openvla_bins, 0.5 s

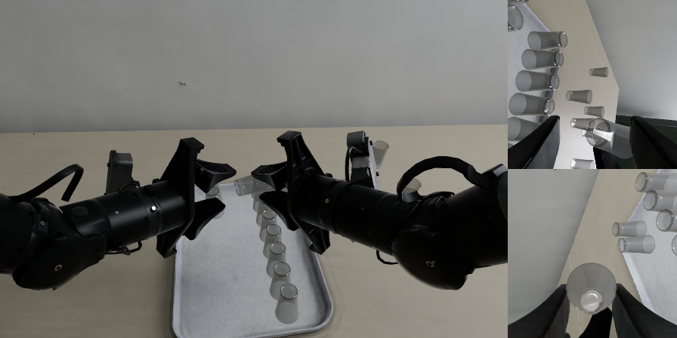R 18 20 463, -64 -17 75, 29 85 44, 32. L -48 26 468, 63 -18 75, 29 -84 -45, 51. Camera 462, -2 -78 -63

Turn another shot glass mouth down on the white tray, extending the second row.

120 132 129 119 117 159 72 136 128 128 116 144 91 116
